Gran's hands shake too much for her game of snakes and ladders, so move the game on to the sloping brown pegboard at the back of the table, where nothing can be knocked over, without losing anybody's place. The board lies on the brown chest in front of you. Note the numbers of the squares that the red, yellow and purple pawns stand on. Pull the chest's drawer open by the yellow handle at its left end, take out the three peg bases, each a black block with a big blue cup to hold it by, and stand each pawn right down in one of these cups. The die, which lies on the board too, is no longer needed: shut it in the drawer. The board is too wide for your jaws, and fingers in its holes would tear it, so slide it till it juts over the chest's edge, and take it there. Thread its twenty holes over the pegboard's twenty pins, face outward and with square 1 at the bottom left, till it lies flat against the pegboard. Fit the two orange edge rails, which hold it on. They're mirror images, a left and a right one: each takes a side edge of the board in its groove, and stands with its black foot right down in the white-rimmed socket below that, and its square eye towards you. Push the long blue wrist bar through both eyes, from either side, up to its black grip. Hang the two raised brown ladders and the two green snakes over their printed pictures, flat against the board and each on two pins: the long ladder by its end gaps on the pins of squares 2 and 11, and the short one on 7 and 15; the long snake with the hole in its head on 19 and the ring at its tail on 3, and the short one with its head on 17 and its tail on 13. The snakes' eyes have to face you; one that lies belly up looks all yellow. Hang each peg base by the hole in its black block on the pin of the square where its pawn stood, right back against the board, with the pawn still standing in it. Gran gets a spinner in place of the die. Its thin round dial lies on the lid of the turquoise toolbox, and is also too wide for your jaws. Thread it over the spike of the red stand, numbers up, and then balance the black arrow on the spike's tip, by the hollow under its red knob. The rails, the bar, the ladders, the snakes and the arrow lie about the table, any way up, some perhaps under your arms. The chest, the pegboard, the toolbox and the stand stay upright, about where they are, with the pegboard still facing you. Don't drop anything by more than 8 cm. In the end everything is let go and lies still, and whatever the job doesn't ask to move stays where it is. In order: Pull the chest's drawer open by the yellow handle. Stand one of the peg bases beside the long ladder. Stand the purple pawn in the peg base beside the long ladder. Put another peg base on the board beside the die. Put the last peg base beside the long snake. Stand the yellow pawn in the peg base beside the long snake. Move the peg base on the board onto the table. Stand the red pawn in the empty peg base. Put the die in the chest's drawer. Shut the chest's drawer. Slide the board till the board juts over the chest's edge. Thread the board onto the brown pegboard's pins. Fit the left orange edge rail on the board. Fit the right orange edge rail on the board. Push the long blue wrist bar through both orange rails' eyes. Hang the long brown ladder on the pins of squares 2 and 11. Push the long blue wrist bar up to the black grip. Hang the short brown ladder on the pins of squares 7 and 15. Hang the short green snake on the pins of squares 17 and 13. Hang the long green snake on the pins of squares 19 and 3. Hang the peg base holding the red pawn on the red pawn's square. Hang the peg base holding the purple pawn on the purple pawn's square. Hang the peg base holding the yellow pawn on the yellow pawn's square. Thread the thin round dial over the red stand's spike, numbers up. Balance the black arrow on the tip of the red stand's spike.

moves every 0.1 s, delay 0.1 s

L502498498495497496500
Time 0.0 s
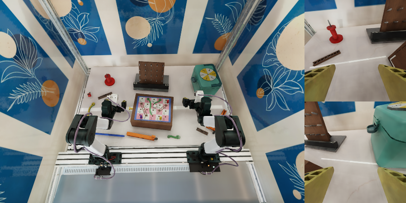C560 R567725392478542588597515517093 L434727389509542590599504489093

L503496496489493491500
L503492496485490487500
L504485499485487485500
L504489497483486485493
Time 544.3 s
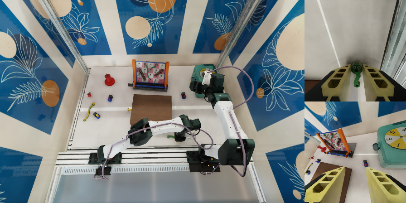C560 R563685391467556576592535514043 L542746325500600501495501400023

L512420504506500481490
L511429503505500483490
L510427503506500482490
L507427503505500482490
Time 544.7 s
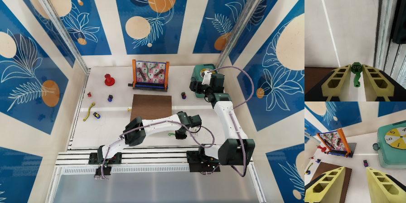C560 R563685391467556576592535514043 L543731326511599504495504400023

L502421509508499480490
L499412515510498477490
L500428513509498480490
L499435529513496480490
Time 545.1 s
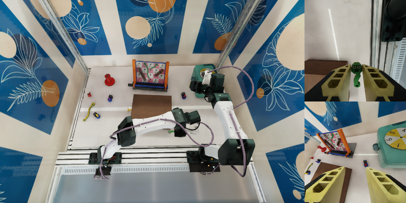C560 R563684391467555576592535514043 L542715326521597507496508400023

L496443545517493479490
L495448554519491480490
L498444557521490478490
L504442552521492477490
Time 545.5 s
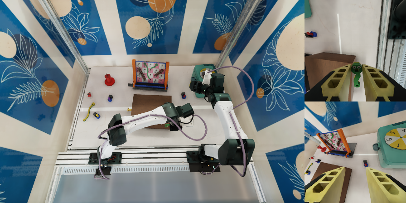C560 R563684391467555576592535514043 L536708336527595517503517402023

L503445550521492478490
L502447551522491479490
L500447551522491479490
L499446553522490480490
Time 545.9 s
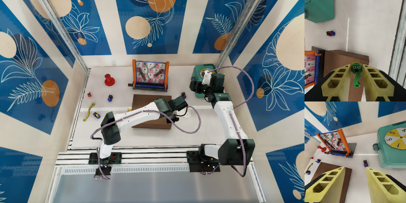C560 R563684391467555576592535514043 L532703348533589532513529405023

L498443554523490480490
L498442553523490480490
L495442552524489481490
L493442552524489481490
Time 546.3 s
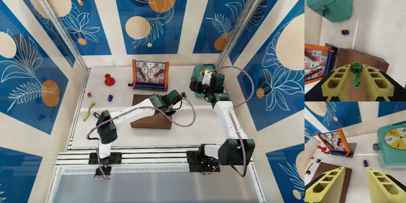C560 R563684391467555576592535514043 L528700362534582546523540411023

L493441551524489481490
L490440552525488482490
L489438553525487482490
L488438552525487482490
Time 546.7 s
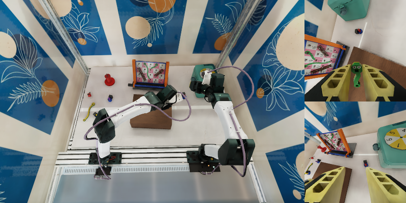C560 R563684391467555576592535514043 L523697374532575559533549419023

L486438552526487483490
L484439552526487483490
L484438550526487484490
L484439551526486484490
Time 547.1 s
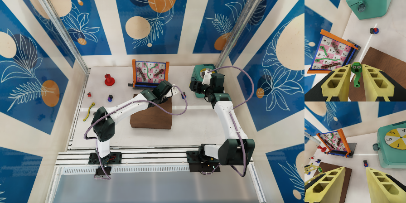C560 R563684391467555576592535514043 L517695388527565571543558431023

L483441552526486485490
L482447552525486486490
L483457553524486488490
L485467554522486490490
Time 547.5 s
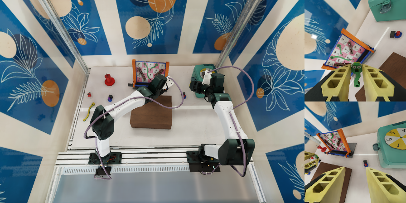C560 R563684391467555576592535514043 L510688401521552583554564445023

L487472554521486491490
L493475552520489491490
L499469548519491489490
L504461543519493488490
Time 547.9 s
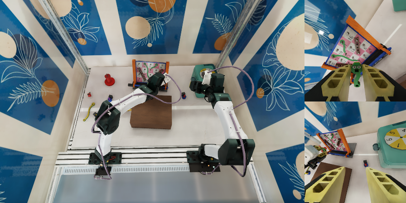C560 R563684391467555576592535514043 L505695412511549587556569454023

L506455535519494488490
L506453531518495488490
L504454529516496489490
L503455529515497489490
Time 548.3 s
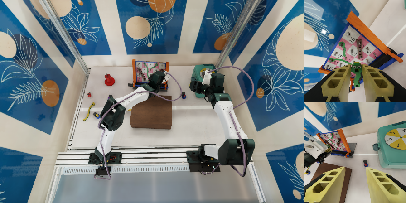C560 R563684391467555576592535514043 L506698421508545589558570459023

L502455524515497489490
L503457521514498490490
L505457520514498490490
L506457521514498489490
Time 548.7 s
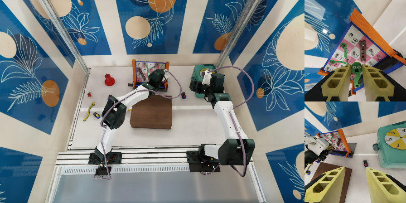C560 R563684391467555576592535515043 L505699425507544590559571461023

L505458522514498489490
L504459522513498490490
L504458520513499490490
L505457517513499490490
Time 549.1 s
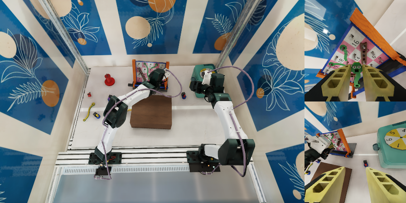C560 R563684391467555576592535515043 L506699428506543590559571462023

L504457514513499490490
L506458513513500490490
L505458512512500490490
L505458512512500490490
L505458512512500490490
L505458512512500490490
L505458512512500490490
L505458512512500490490
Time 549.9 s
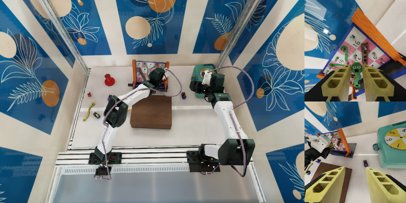C560 R563684391467555576592535515043 L506699428506542590560571463023

L505461511512500490490
L505468509510500492490
L504477505507500494490
L503481503506500495490
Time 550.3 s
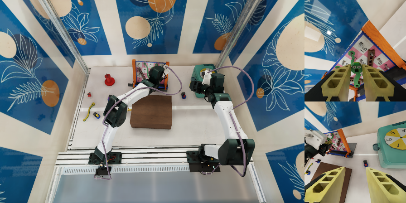C560 R563684391467555576592535515043 L506693431507537593563570467023

L503484503506500496490
L503484503505500496490
L503485502505500496490
L502486502505500496490
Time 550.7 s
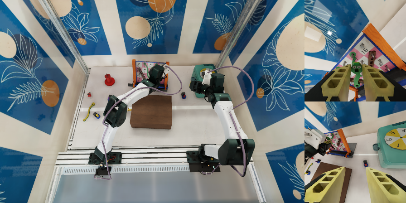C560 R563684391467555576592535515043 L506692431508536593563570468023

L503486502505500496490
L503486502504500496490
L502487502504500496490
L502487502504500496490
L502487502504500497490
L502487502504500497490
L502487502504500497490
L502487502504500496490
L502487502504500496490
L502487502504500497490
L502487502504500497490
L502488502504500497490
L501488506503500496490
L501489509503500496490
L500491511502500496490
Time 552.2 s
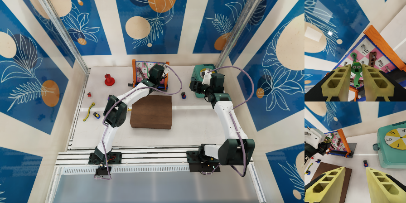C560 R563684391467555576592535515043 L506690432508535593564570469023

L500499511501501497490
L501506510
L503508507
L504506507
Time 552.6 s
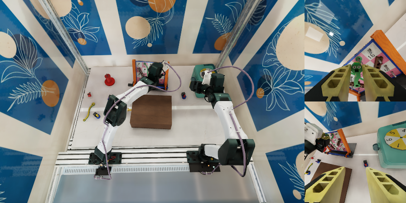C560 R563684391467555576592535515043 L505688435509533594566569470023

L504504506
L503503505
L501504503
L501505501
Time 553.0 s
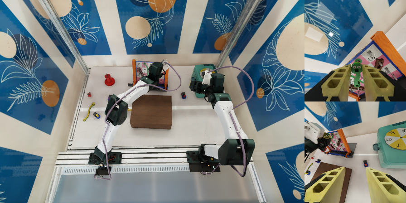C560 R563684391467555576592535515043 L506688436510532594566568470023

L502505501
L502505501
L502504501
L502504501
L502504501
L501504501
L502505500
L501504500
L501504500
L501504500
L501503500
L501504500
L501503500
L501503500
L501504501
L501505502
L501506503
L501506503
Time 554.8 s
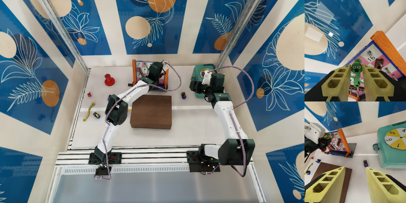C560 R563684391467555576592535515043 L506689437510533594566568469023

L501504502
L501502502
hold
hold
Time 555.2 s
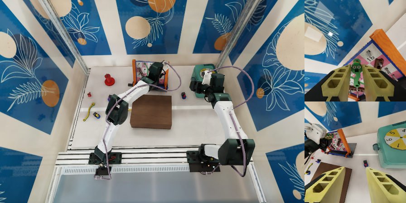C560 R563684391467555576592535515043 L506690437510533594566568469023

L501502501
L501502501
L501502500
hold
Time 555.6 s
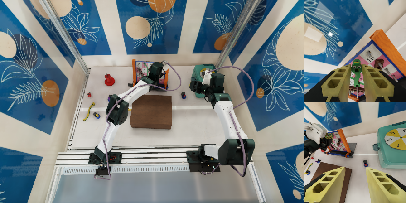C560 R563684391467555576592535515043 L507690438510533594566568469023

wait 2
L500500501
L500501503
L500501504
L500501504
L500502504
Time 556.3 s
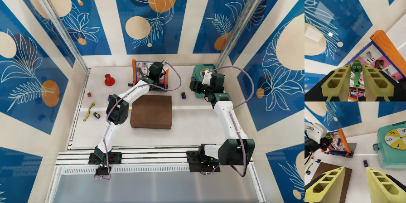C560 R563684391467555576592535515043 L507690438510533594566568469023

L500502504
L500501504
L500501504
L500501504
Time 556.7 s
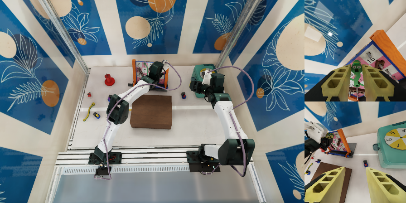C560 R563684391467555576592535515043 L507691438510534594566568469023

L500501504
L500501503
L500501503
L500501503
L500501503
L500501503
L500501503
L500501503
L500501503
L500501503
L500501502
L500501502
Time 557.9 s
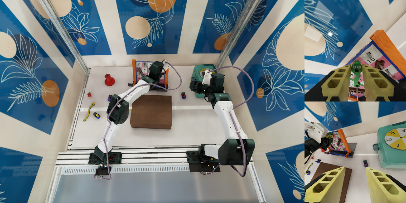C560 R563684391467555576592535515043 L507691439510533594566568469023

hold
hold
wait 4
L499501501
L498501501
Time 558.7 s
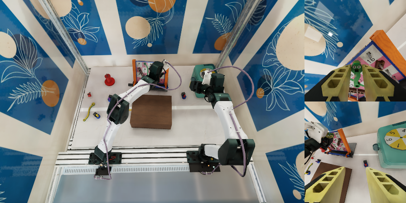C560 R563684391467555576592535515043 L507690439510533594566568469023

L498501500
L498502500
L498502500
L498502500
L498502500
L498502500
L498502500
L498502500
L498502500
L498502500
L498502500
L498502500
L498502499
L498502499
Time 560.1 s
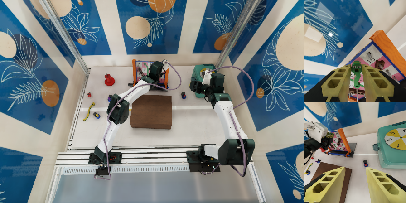C560 R563684391467555576592535515043 L507690439510532594567568470023

L498502499
L498502499
L498502499
L498502499
L498502499
L498502498
L498502498
L498502498
L498502498
L498502498
L498502498
L498502498
L498502498
L498502498
L498502498
L498502498
L498502498
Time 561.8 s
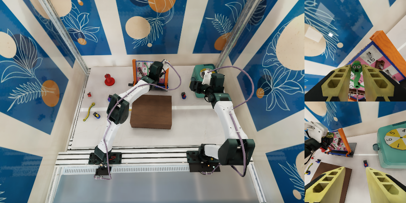C560 R563684391467555576592535515043 L507690440511532594567568470023

L498502498
L498502498
L498502498498499500490
L498501497
L498501496
L498500496
L497500496
L498500496
L498500496
L498500496
L498500496
L498500496
L498500496
L497500496
L498500496
L498501496
L498501496
L497500496
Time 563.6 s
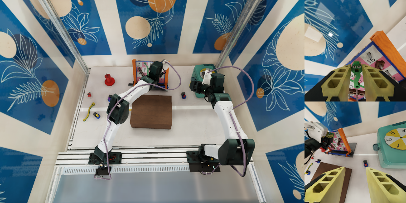C560 R563684391467555576592535515043 L507690440511532594568567470023

L497501496
L498501496
L498500496
L498501496
L498500496
L498500496
L498500496
L498500496
L498500496
L498500496
L498500496
L498500496
L498500496
L498500496
L498500496
L499499497
L501496496
L501495496
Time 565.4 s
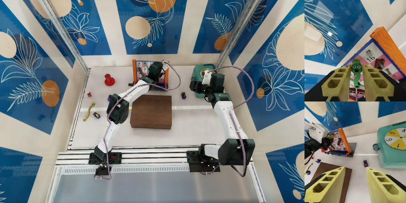C560 R563684391467555576592535515043 L506692440510533594567567469023

L501495496
L501496496
L501496496
L501496498
L502496499
L501497501501500500490
L501497502
L502497503
L502497505
L502497505
L502497505
L502497504
L502497505
L502497504
L503498504
L503498503
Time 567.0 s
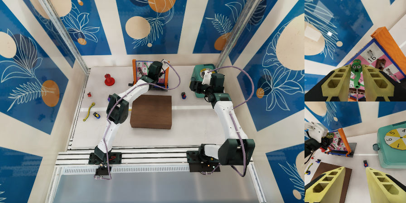C560 R563684391467555576592535515043 L506691440511533594567567469023

L503498503
L503499503
L503499503
L503499503
L503499503
L503499503
L503499504
L503499504
L503500504
L503500503
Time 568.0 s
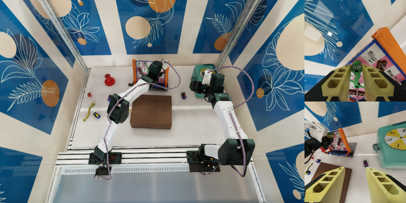C560 R563684391467555576592535515043 L506692441511533594568567469023

L503500502
L503499501
L503499500
L503499500
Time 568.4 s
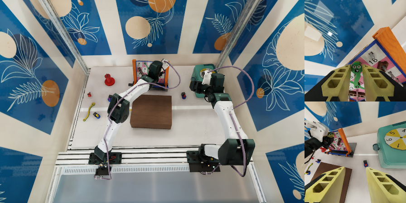C560 R563684391467555576592535515043 L506692442510533594568567469023

L503499500
L503499500
L503499500
L502499500
L502499499
L502498499
L502498499
L502498499
L502498499
L502499501
L502500504
L503501506
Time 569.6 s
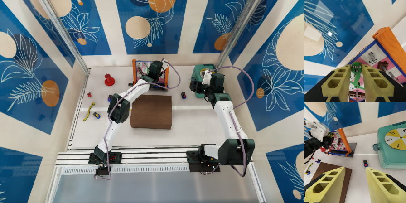C560 R563684391467555576592535515043 L506692442510533594568567469023

L502501507
L501501504
hold
hold
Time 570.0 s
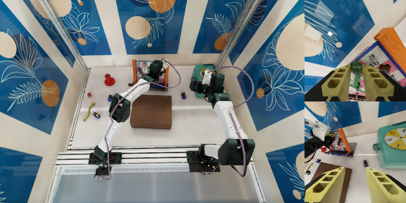C560 R563684391467555576592535515043 L507693444510533594568567470023

hold
L501499501501501501490
L501499501
hold
L501499501
hold
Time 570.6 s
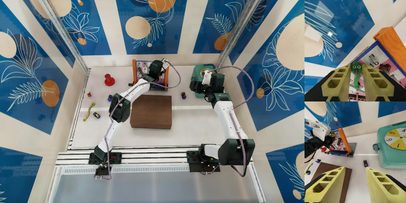C560 R563684391467555576592535515043 L507693444510533594567568470023

L501499501
hold
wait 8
L501499501501499499520
L501499501501499499520
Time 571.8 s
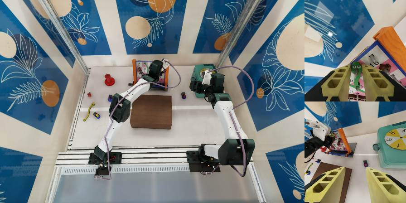C560 R563684391467555576592535515043 L507693444510533594567568469023

L500499501501500499517
L498498502
L498497501
L498497502
L498497500
L498496498
L497496497
L497495495
L498496495
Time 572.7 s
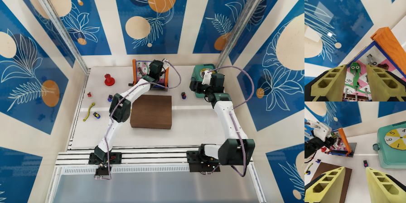C560 R563684391467555576592535515043 L508693444511533594566568469041

L498496495
L497496494
L497496494
L498496494
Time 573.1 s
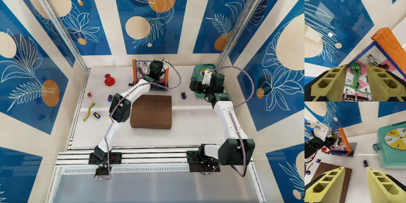C560 R563684391467555576592535515043 L508693444511531594567568470041

L497496494
L497496494
L497496494
L497496494
L497496494
L497496494
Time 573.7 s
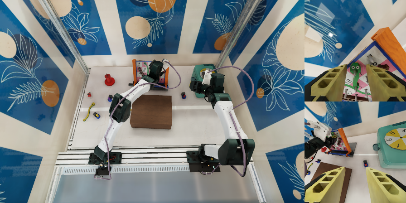C560 R563684391467555576592535515043 L508693444511531595567568470041

L498496495
L498493496
L499491497
L499491497
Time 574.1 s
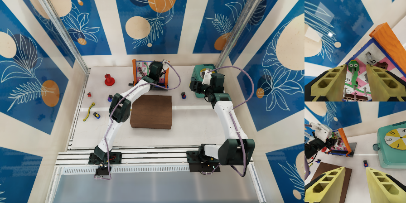C560 R563684391467555576592535515043 L507695443510532594567568470041

L499487496
L498483496501500499500
L498482494
L498480492
L498480489
L498482488
L499484489
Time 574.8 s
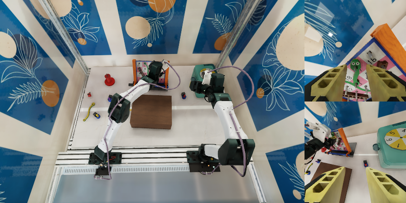C560 R563684391467555576592535515043 L506693442510532594567568470041

L501484489
L502484488
L502483487
L501480491503499498500
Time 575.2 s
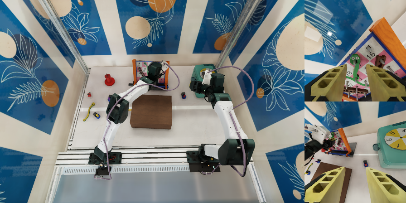C560 R563684391467555576592535515043 L505694440510534593566568468041

L503477494504499497500
L504478496504499497500
L504479496504499497500
L504479496504499497500
